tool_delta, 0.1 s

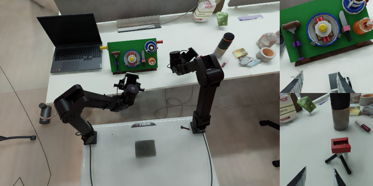R 328 803 675, 72 31 63, 59 22 -78, 39. L -73 774 496, 0 32 95, 97 23 -7, 50. Camera 886, -1 89 46, 100 2 0

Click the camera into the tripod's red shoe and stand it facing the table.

R486522508496504487501 L490511493501501490501
